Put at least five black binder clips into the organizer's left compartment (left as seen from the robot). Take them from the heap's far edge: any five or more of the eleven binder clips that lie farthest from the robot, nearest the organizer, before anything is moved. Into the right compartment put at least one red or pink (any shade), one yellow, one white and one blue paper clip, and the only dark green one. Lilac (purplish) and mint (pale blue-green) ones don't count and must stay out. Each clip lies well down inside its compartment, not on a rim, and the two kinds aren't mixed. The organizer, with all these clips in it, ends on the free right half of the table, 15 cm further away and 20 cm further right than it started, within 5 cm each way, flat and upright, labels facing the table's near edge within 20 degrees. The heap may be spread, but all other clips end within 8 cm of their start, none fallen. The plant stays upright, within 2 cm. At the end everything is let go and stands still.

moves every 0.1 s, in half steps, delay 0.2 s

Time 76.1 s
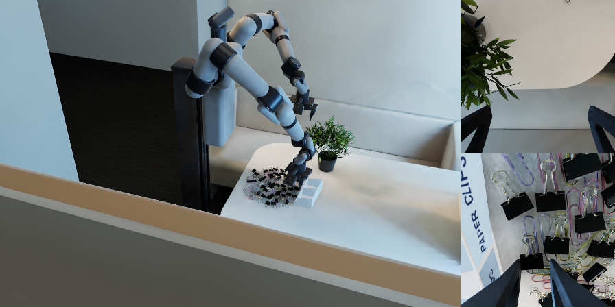C535 R573813637499600500414499551027e537694615 L579761695499600503405498531089e548673762

R503500497497500499493
hold
hold
hold
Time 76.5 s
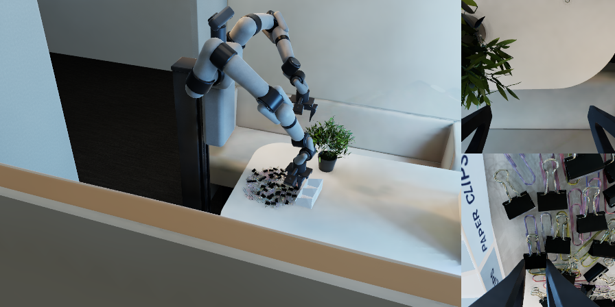C535 R574813637500600500414500551018e537694616 L579761695499600503405498531089e548673762

R500490500500500500506
R500480500
R497464499
R503452490
R505448483
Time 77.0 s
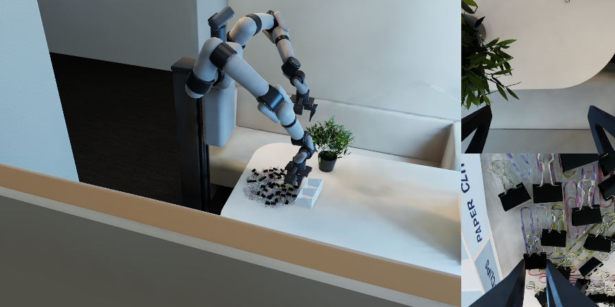C535 R573809641500600501412499548018e537690615 L579761695499600503405498531089e548673762

R501452474498506501500
R500470475498506501500
R499488479498506501500
R496496482498506501500
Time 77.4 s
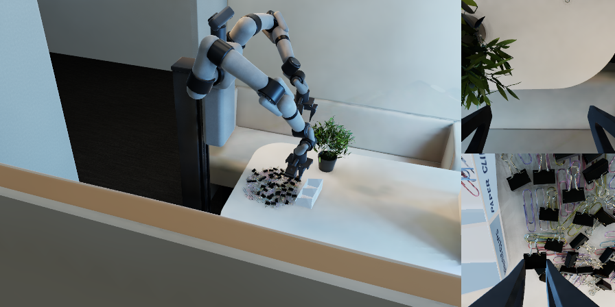C535 R574802640501600501412500548018e537685614 L579761695499600503405498531089e548673762

R495498485501506502500
R497498484501506502500
R498496484
R499498490
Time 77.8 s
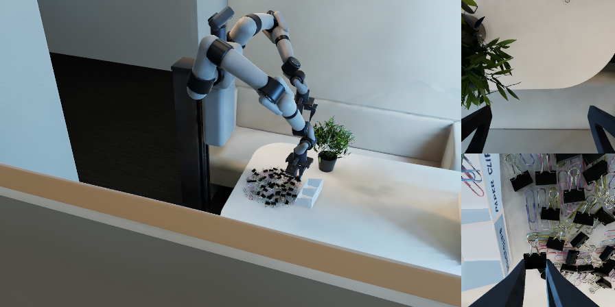C535 R574802639501600500413500549018e537684614 L579761695499600503405498531089e548673762

R500498494
hold
hold
hold
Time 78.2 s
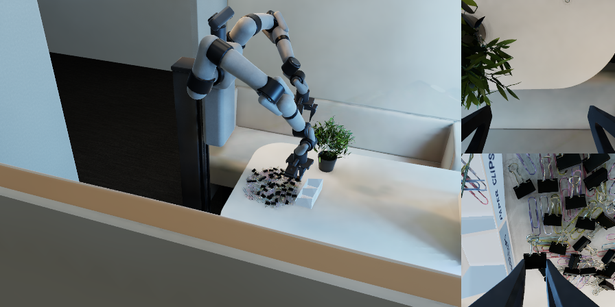C535 R574802638500600500414500550018e537684613 L579761695499600503405498531089e548673762

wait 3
R504492499498510494500
R508486499497518486500
R530486487497522484500
R545488478495524485500
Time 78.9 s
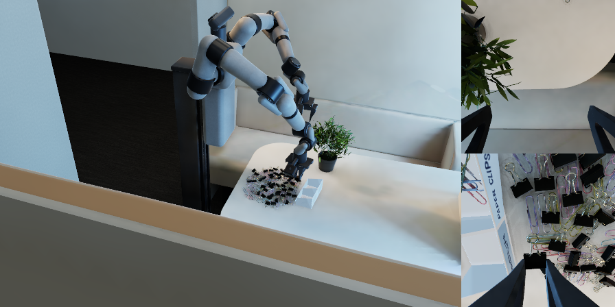C535 R574801639505600500417504556018e536683612 L579761695499600503405498531089e548673762

R564494471494524483500
R565504473495524485500
R550518480497524486500
R531528498497522486500
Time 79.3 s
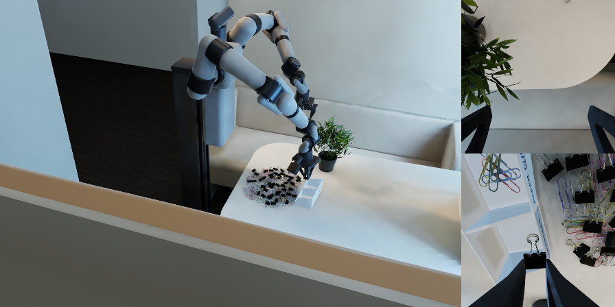C535 R588799631518598494431517571018e536684610 L579761695499600503405498531089e548673762

R508534512500510494500
R501532515
R502526516
R498528520
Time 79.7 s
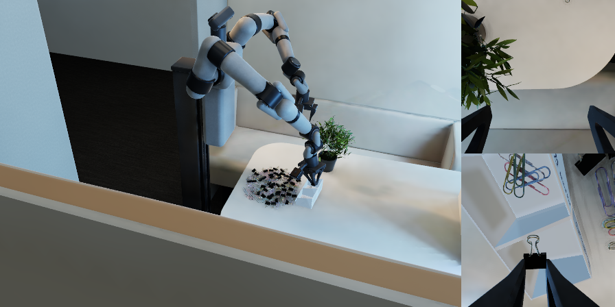C535 R591803629521597491439520577018e536688610 L579761695499600503405498531089e548673762

R497522520
R498516518
R503508520502494499514
R504504522501494497510
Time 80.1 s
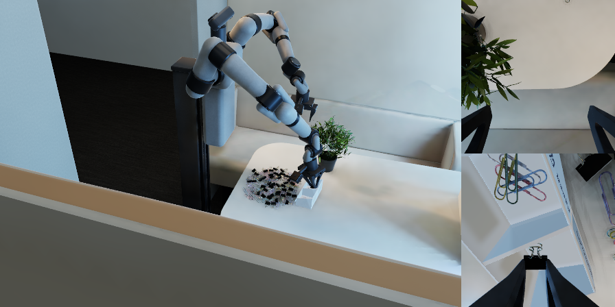C535 R590807629520597491439520577020e536691611 L579761695499600503405498531089e548673762

R501504521499496498505
R500502519
R500502519
R499502522
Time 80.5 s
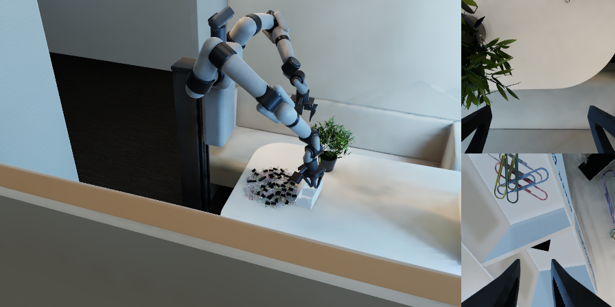C535 R591807629521597491439521577028e536691611 L579761695499600503405498531089e548673762

R500496517
R499490509
R501478504
R503470497
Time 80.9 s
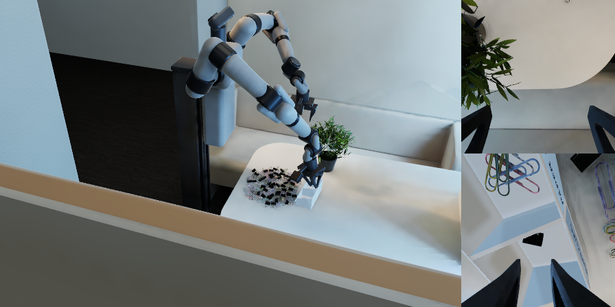C535 R590806633521597493437519576028e536690612 L579761695499600503405498531089e548673762

R492466494500500506500
R480470497502500512500
R457480505503502516500
R442490510503502514500
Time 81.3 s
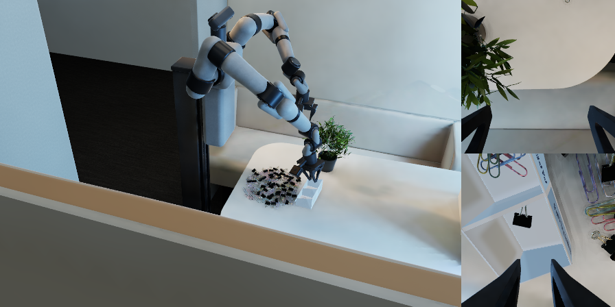C535 R588801637518598495435516574028e536687612 L579761695499600503405498531089e548673762

R456496503501502510500
R457500498499502509500
R452500502500504511500
R453502504501502510500
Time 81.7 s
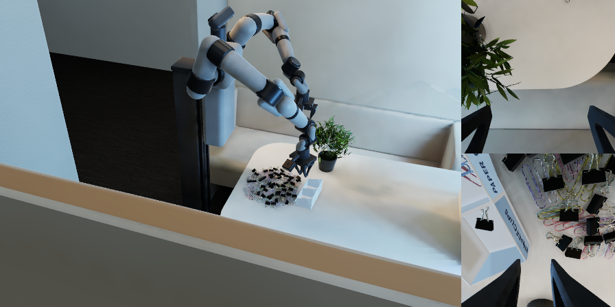C535 R577800643509600499433507574028e536685610 L579761695499600503405498531089e548673762

R468512499501502510500
R473522490500504511500
R478520493500504511500
R484522497500502506500
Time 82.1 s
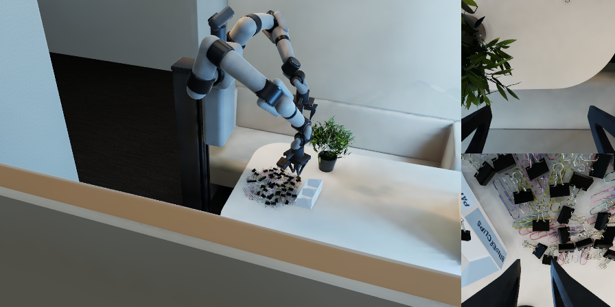C535 R572802644504600499433503574028e536686610 L579761695499600503405498531089e548673762

R496522499
R499522503
R499518503
R501514502
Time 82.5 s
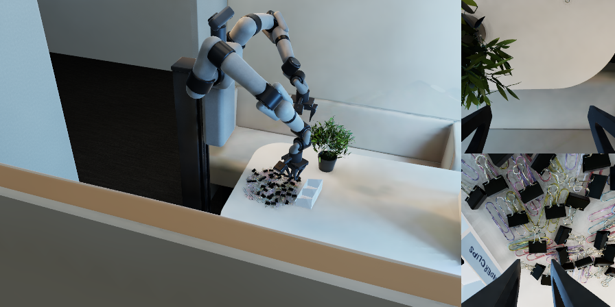C535 R569806643500600499434501575028e536689610 L579761695499600503405498531089e548673762

R501512502
R503512503
R503510503
R503512501
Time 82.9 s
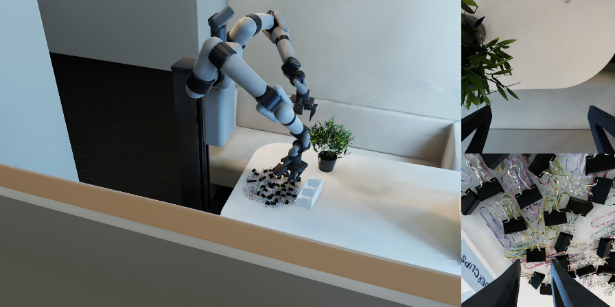C535 R569809643500600499434501575028e536692611 L579761695499600503405498531089e548673762

R503508501
R503504501
hold
hold
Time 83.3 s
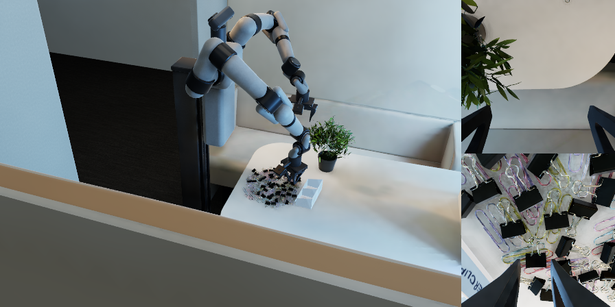C535 R569811644500600499434501575028e536693611 L579761695499600503405498531089e548673762

hold
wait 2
R503502503502498499500
R508502506502496499500
R506506504
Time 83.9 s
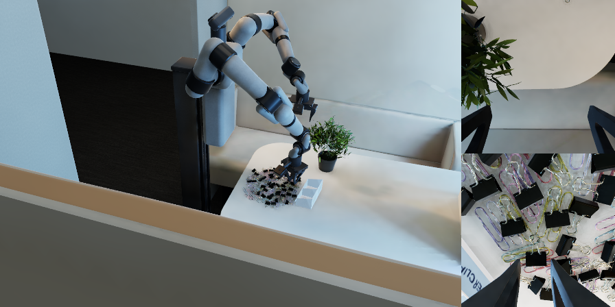C535 R570811644500600499433501574028e536693612 L579761695499600503405498531089e548673762

R503510503
R498512501
R498512501
R500506500
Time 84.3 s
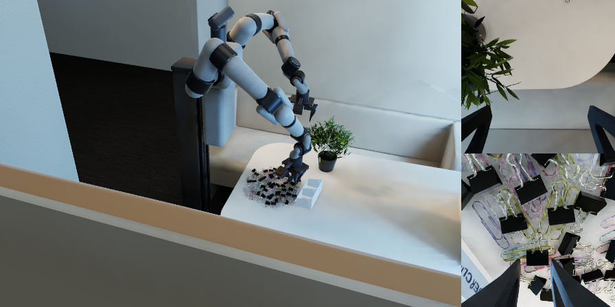C535 R570813644500600500432501574028e536695613 L579761695499600503405498531089e548673762

R501502502
R501500502500500500486
R500500500500500500486
R500500500500500500494
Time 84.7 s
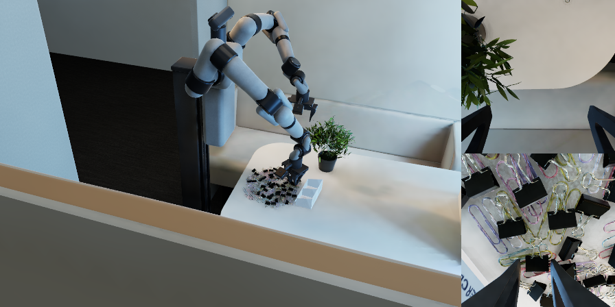C535 R570813644500600500432500574021e536695613 L579761695499600503405498531089e548673762

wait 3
R500490500500500500506
R500480500
R499464498
R503452490
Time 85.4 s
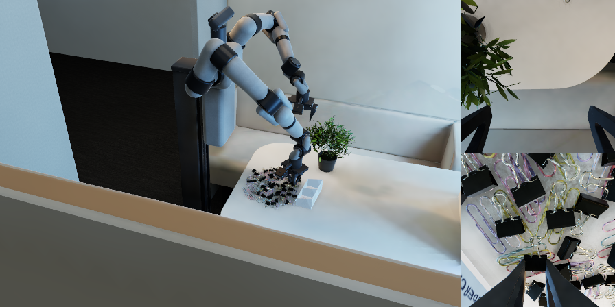C535 R570812647500600501431499572018e536693613 L579761695499600503405498531089e548673762

R503450480
R503452473496504499500
R502470476496504499500
R503488480
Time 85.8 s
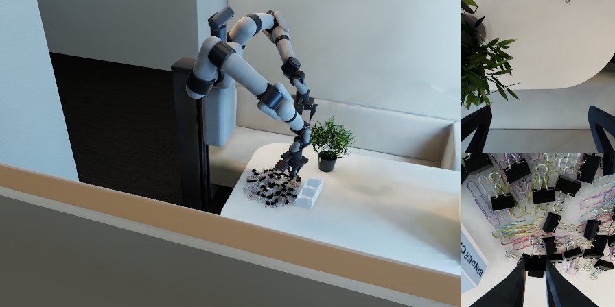C535 R570804648500600501430499571018e537689612 L579761695499600503405498531089e548673762

R500498481498506501500
R498498482499506503500
R498498482499506503500
R498498484
R498498488
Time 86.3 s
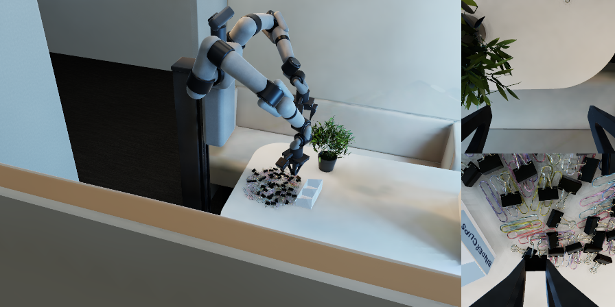C535 R570802647501600501430500572018e536686611 L579761695499600503405498531089e548673762

R498498494
hold
hold
hold
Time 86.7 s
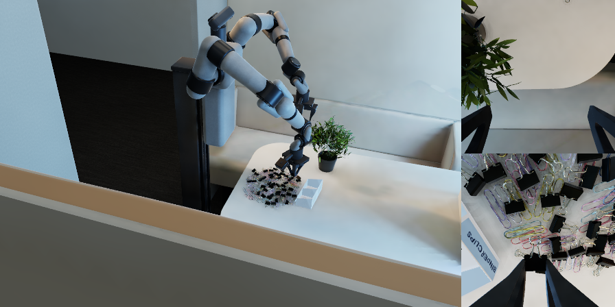C535 R570802646500600500432500573018e536686610 L579761695499600503405498531089e548673762

hold
R504494499502500495500
R506488498505502490500
R525486487504504488500
R539486478504504488500
R558492473505502485500
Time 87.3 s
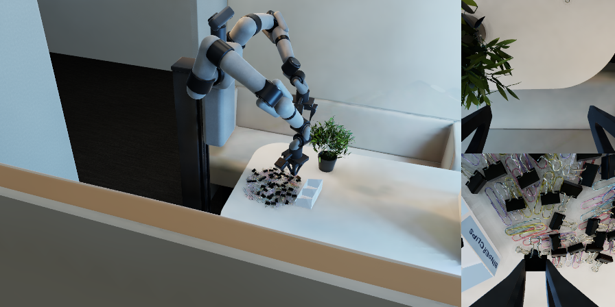C535 R571801645504600502432501574018e535685609 L579761695499600503405498531089e548673762

R568496465504500488500
R548500475504502492500
R543504485503500490500
R547508494507498491500
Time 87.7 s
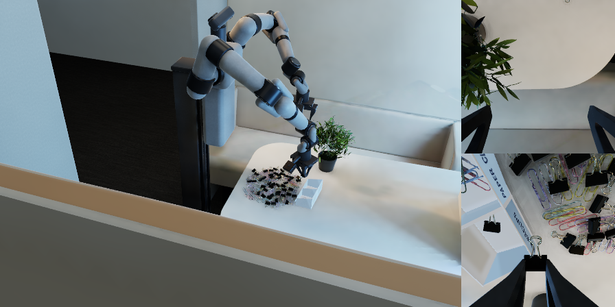C535 R583798637512599504435505576018e534684607 L579761695499600503405498531089e548673762

R548516485506500487500
R534524499506498487500
R509528520506496494500
R502524516
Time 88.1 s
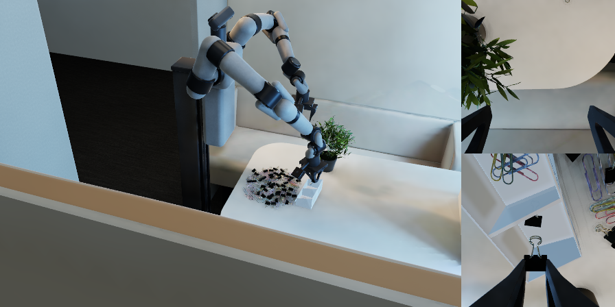C535 R591801632520598507437507577018e534687607 L579761695499600503405498531089e548673762

R504516522
R504514524
R503512527502494499500
R503508527502494499500
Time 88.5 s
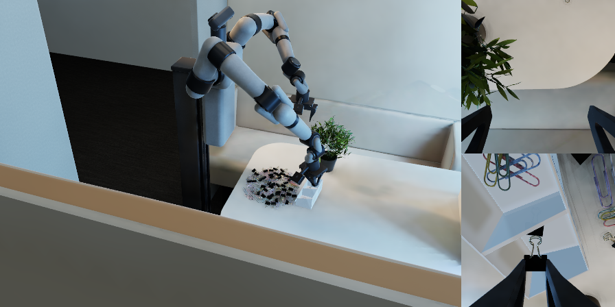C535 R591804631520598507438507578018e534690608 L579761695499600503405498531089e548673762

R502504525502494499514
R502502525502494499510
R502502525502494499506
R502502525
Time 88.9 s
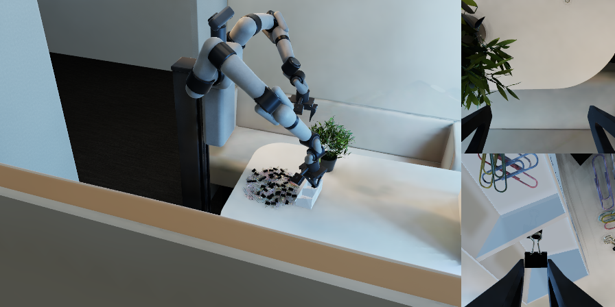C535 R591805631520598507438507578028e535691608 L579761695499600503405498531089e548673762

R502502523
R502502516
R501496508
R501492504
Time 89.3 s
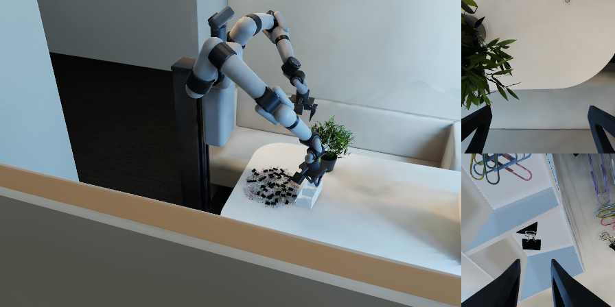C535 R591806634520598508436507577028e535691609 L579761695499600503405498531089e548673762

R501484502
R501480497
R487474492496496506500
R471474489493490511500
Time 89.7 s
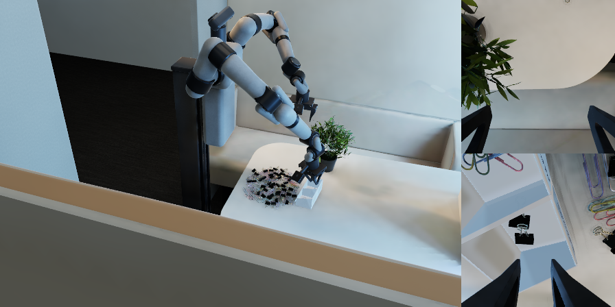C535 R591804637520597510434506575028e535690609 L579761695499600503405498531089e548673762

R445484490492486513500
R431494486489486512500
R448498480491494510500
R450498473492496507500
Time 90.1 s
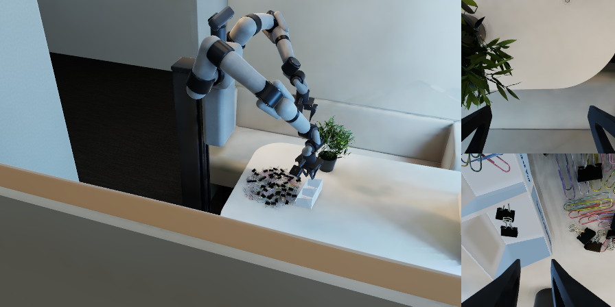C535 R581801640510599508425502566028e535685609 L579761695499600503405498531089e548673762

R445498475490494508500
R446502479493494509500
R464512481493494509500
R471520476491492510500
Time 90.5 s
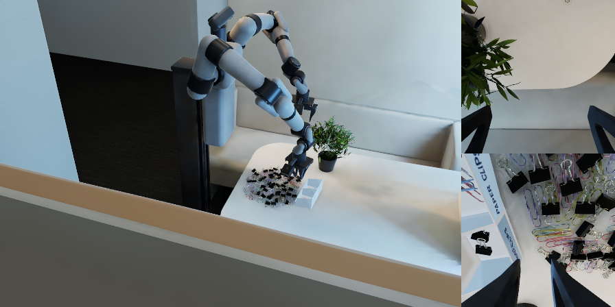C535 R571801639505600505421501561028e534683608 L579761695499600503405498531089e548673762

R474518481491492510500
R487520498498494505500
R496522508
R496524499
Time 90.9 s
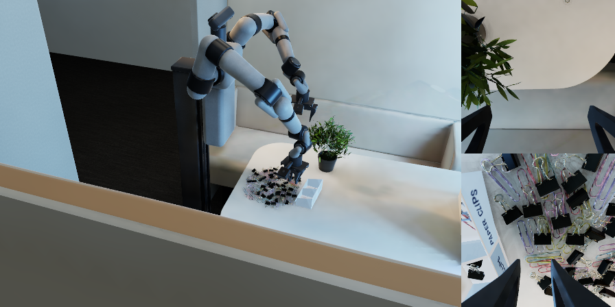C535 R568805635501600500419501559028e534685608 L579761695499600503405498531089e548673762

R494520500
R497514503e496520495
R499512503e496518495
R497510497
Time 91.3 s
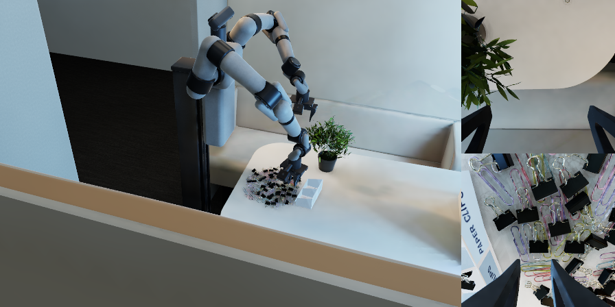C535 R568808636501600500418501557028e534688609 L579761695499600503405498531089e548673762

R494512489
R496514489
R496510489
R495506493
